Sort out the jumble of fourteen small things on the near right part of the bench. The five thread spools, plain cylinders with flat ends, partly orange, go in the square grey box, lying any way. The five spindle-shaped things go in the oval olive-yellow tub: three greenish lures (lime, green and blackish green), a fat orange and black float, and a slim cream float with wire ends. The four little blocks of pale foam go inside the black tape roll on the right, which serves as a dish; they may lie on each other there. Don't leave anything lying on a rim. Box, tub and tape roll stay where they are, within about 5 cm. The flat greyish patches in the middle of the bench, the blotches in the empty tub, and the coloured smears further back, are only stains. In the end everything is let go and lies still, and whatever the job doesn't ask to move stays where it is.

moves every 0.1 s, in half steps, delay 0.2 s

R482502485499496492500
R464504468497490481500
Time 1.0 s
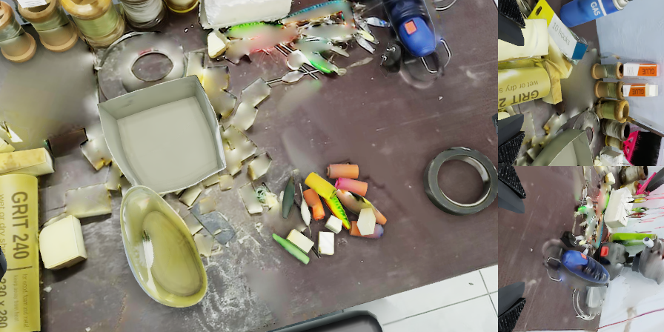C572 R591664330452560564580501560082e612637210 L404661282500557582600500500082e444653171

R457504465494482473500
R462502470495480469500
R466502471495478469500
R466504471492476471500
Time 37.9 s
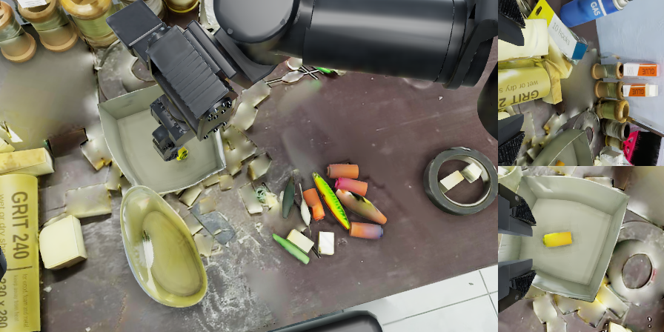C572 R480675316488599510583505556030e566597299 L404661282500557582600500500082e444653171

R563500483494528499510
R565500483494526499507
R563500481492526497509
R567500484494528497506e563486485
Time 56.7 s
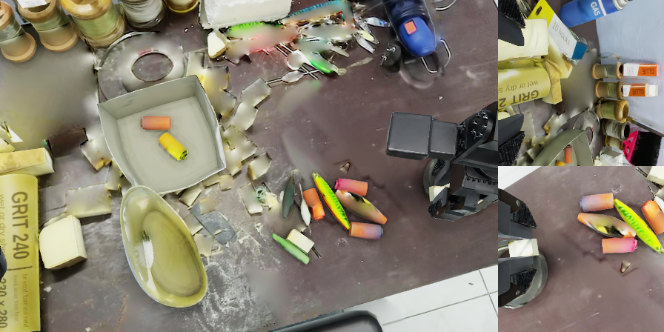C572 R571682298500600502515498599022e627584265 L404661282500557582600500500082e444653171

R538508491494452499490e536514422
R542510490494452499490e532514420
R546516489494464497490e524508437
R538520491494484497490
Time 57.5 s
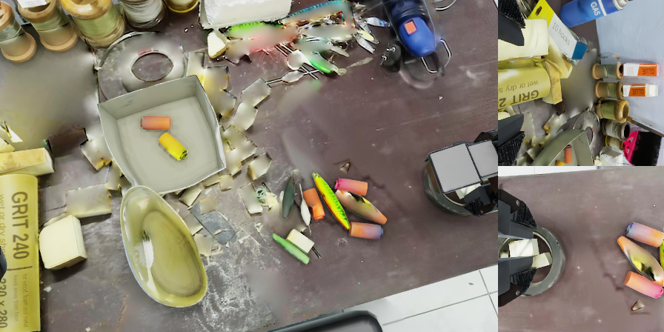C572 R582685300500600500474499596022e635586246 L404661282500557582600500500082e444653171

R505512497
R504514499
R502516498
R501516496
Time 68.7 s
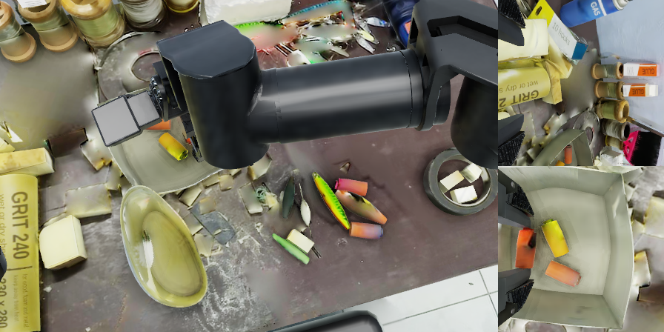C572 R473690327484598512458482589050e555604298 L404661282500557582600500500082e444653171

R498512502
R498508502
hold
hold
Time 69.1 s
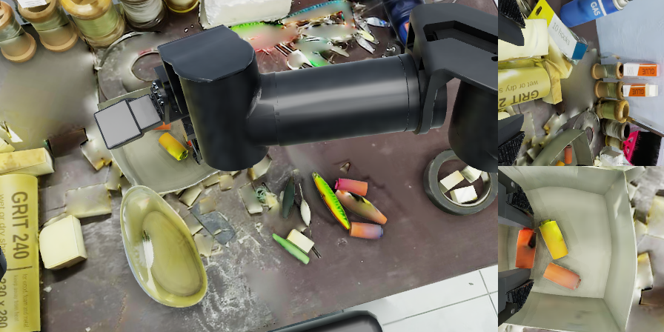C572 R473692327484598512458482589050e555605297 L404661282500557582600500500082e444653171

hold
hold
hold
hold
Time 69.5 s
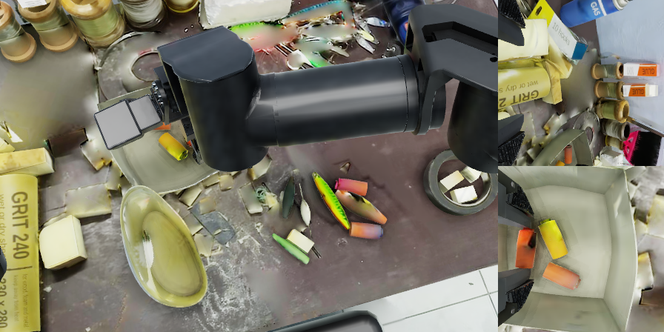C572 R473692327484598512458482589050e555605297 L404661282500557582600500500082e444653171

R500500500500500500514
R500500500500500500511
R500500500500500500509
hold
hold
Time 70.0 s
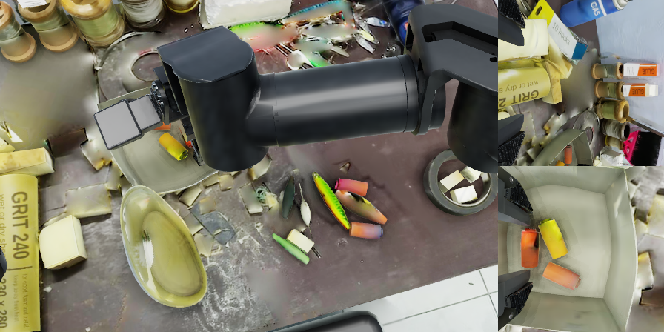C572 R473692327484598512458482589060e555605297 L404661282500557582600500500082e444653171

hold
hold
R502468500
R502436498
R516412490500492498500
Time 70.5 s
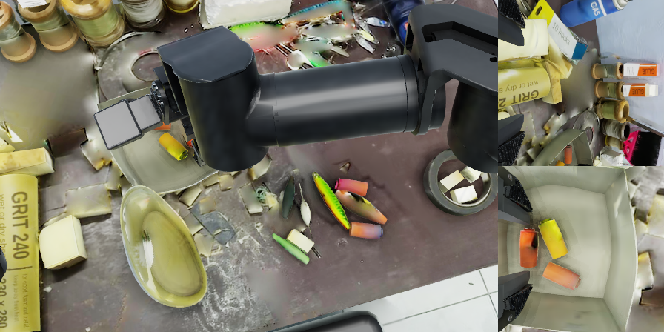C572 R473689326484598512458483589060e556601298 L404661282500557582600500500082e444653171

R528410478499484496500
R543442466499482494500
R549474459499484492500
R556496450497484492500
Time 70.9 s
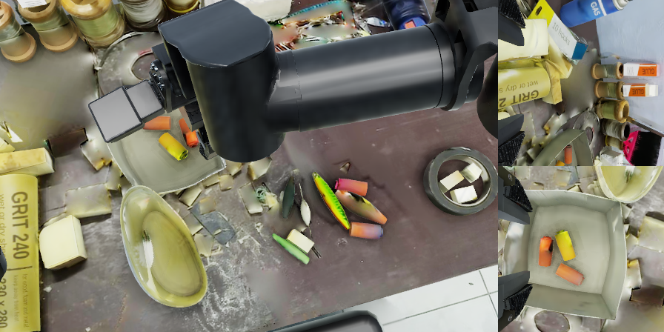C572 R479676322486599510449484585060e562594300 L404661282500557582600500500082e444653171

R556498452499482494500
R558500452497482493500
R556502452497482493500
R555502454497484493500
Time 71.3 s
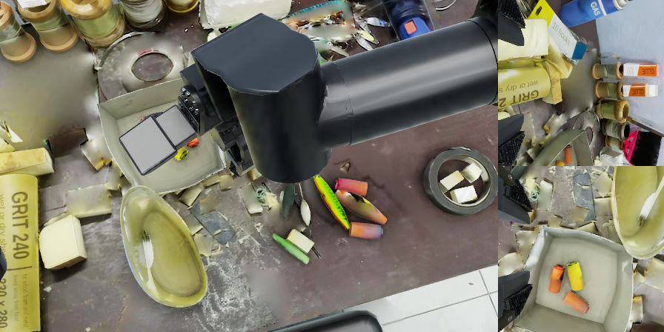C572 R489676313490599507440488579060e570590300 L404661282500557582600500500082e444653171

R556502452497484492500
R554502451497482493496e542496492
R556504452497482493500e546498491
R558508448495484493495
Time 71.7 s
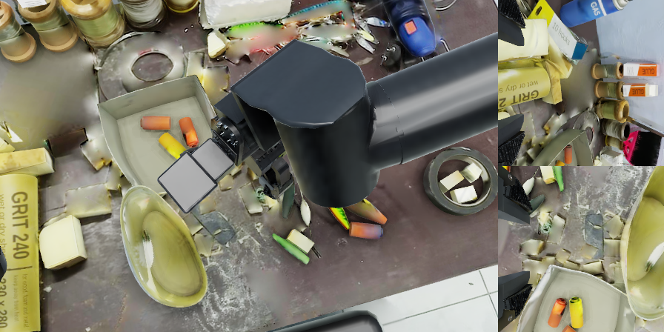C572 R500676305494600505431492571060e579587299 L404661282500557582600500500082e444653171

R556506450495484493500
R553504455497484493500
R546506460497486495500
R535506469497490495500
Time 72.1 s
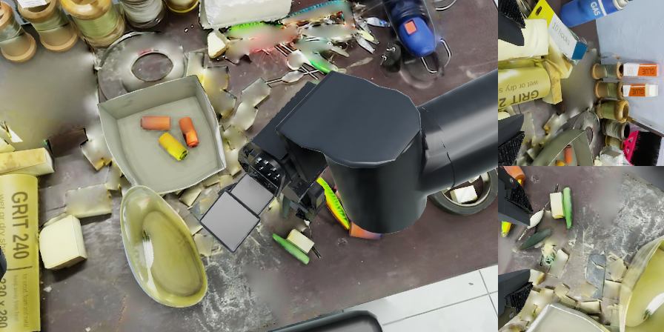C572 R511677295498600502423497564056e587586297 L404661282500557582600500500082e444653171

R530504476498494498500
R523502479
R521504481498498498500
R516502486
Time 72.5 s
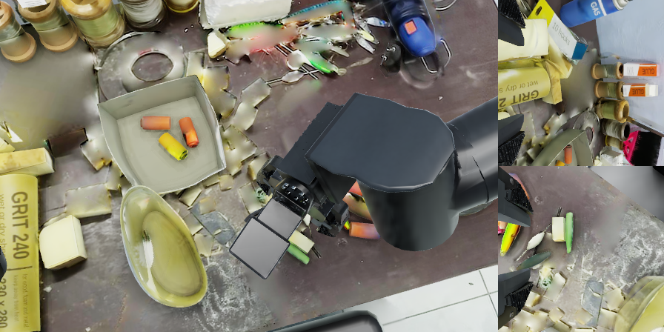C572 R517679289499600500419499559055e591585295 L404661282500557582600500500082e444653171

R513500492500498500500
R511500494
R509502493
R509502491
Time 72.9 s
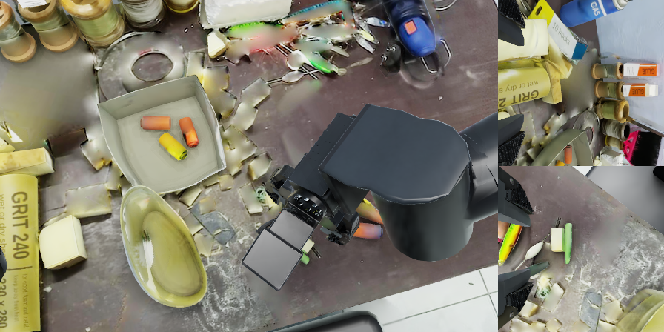C572 R519679288500600500419500558055e593585295 L404661282500557582600500500082e444653171

R511502492
R511502492
R507500497
hold
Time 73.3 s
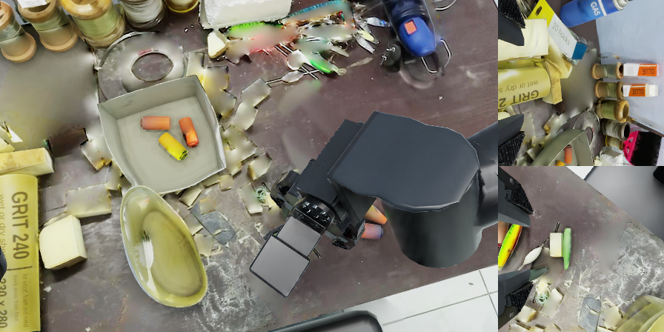C572 R521680286500600500419500558055e594585294 L404661282500557582600500500082e444653171

hold
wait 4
R490516484
R480532469
R482548469
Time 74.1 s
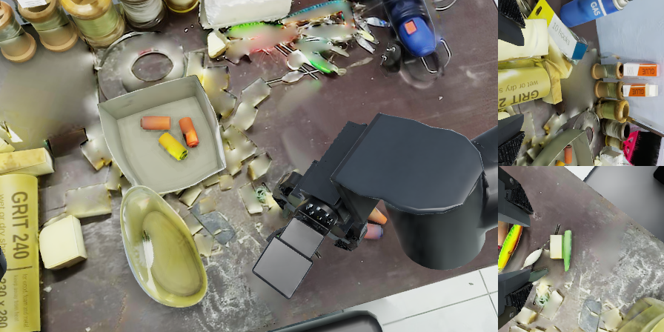C572 R521681286500600501419499559055e593586294 L404661282500557582600500500082e444653171

R490554482498500500500
R501550494
R501540496
R500528498
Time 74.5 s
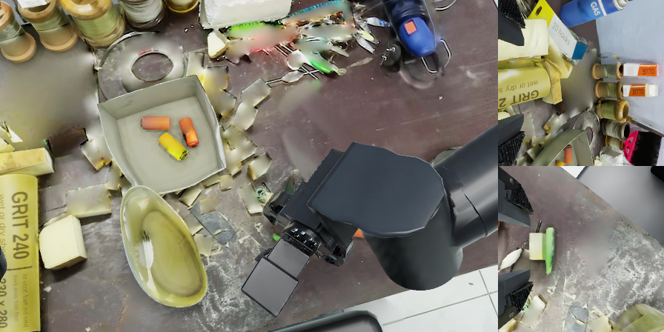C572 R518690282499600500419500559055e589592296 L404661282500557582600500500082e444653171

R500524498
R500514500500500500474
R500506498500500500474
R500502498500500500479
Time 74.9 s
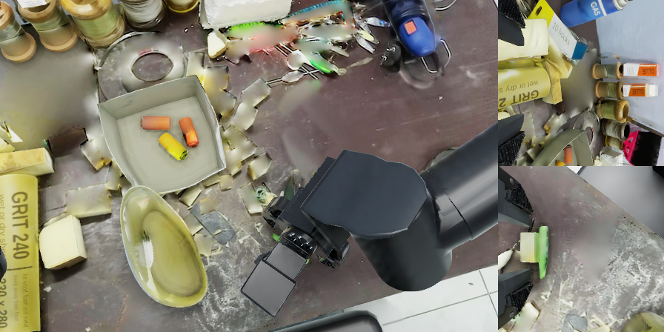C572 R518694282500600500419500559051e588594296 L404661282500557582600500500082e444653171

R500502498500500500491
R498502498500500500492
R498502498500500500492
R498502498500500500492
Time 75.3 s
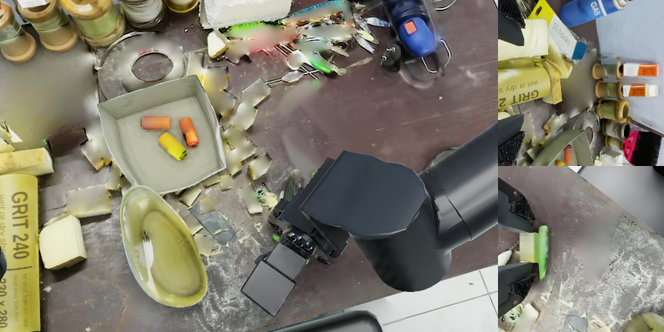C572 R518694282500600500419500559037e588594296 L404661282500557582600500500082e444653171

R498484498
R498466498
R498434502
R497414504
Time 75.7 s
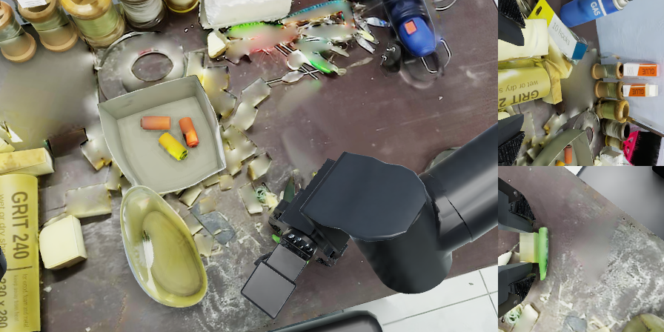C572 R519690281500600499419501559037e588592296 L404661282500557582600500500082e444653171

R493440505
R493478505
hold
hold
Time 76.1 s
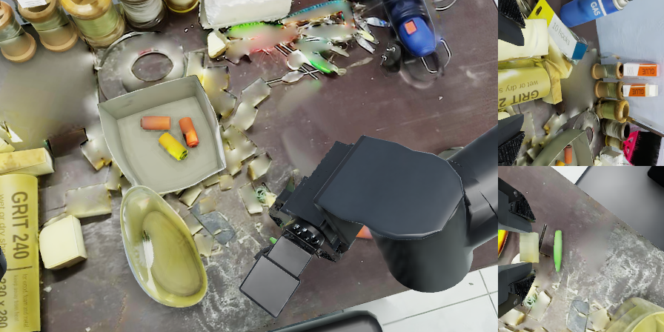C572 R518681282500600500419500559037e592588295 L404661282500557582600500500082e444653171

hold
R527500508498508500490
R552500516500516500490
R558502515500528498490
R549502511500536500490
R541502510500538502490
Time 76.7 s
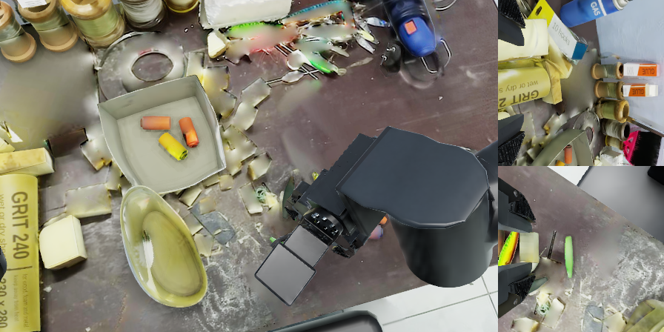C572 R526681284500600500427500568037e597588292 L404661282500557582600500500082e444653171

R539502510500538500490
R537502510500538500490
R535500511500540502490
R537502512500540502490
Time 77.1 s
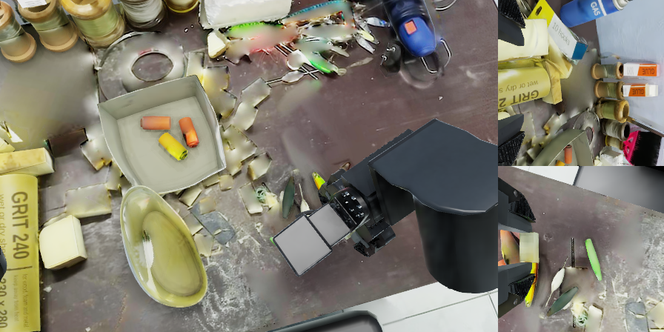C572 R535682286501600500448500586037e605593287 L404661282500557582600500500082e444653171

R536502513500540502490
R537502512500540500490
R538500516502540500490
R538494528506544499490e510456501
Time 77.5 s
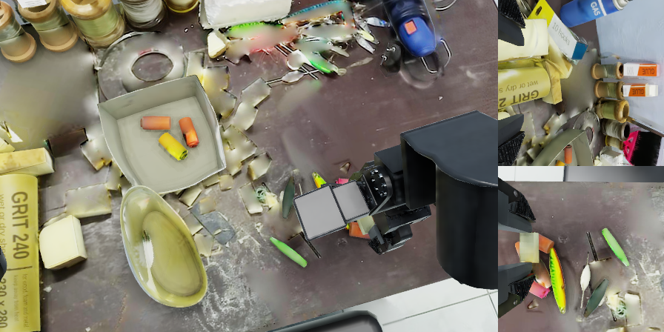C572 R543683287500600497473503596037e610597282 L404661282500557582600500500082e444653171

R544492531506552499490e518468490
R548492531504556501490e528480478
R548494531504556501490e533486470
R544498531504548501490
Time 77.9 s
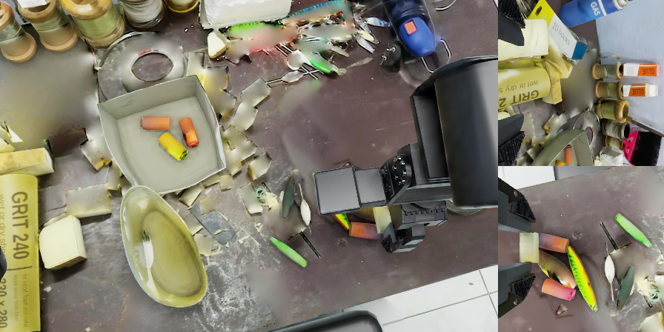C572 R551683289500600498500502600037e613593280 L404661282500557582600500500082e444653171

R541504522502542500490
R542504518500542500490
R542504516500542500490
R544506515500540500490
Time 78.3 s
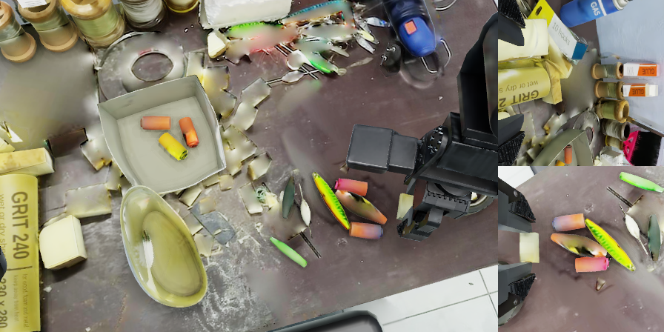C572 R559683293500600500532500595037e620590274 L404661282500557582600500500082e444653171

R544506515500540500490
R545506513500540498490
R545506513500542498490
R545506513498542500490
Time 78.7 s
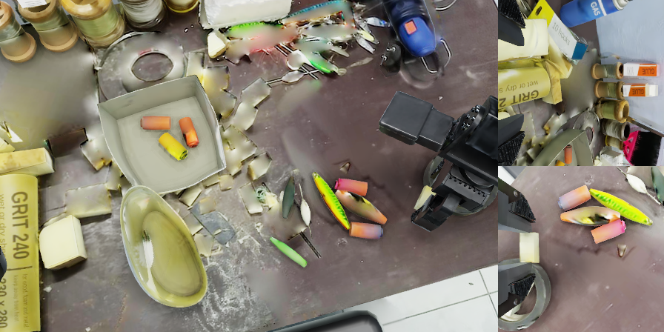C572 R568683296499600500557500582037e625588268 L404661282500557582600500500082e444653171

R547506513500540500490
R548508515500540498490
R549508511498538498490
R533506509500524500490
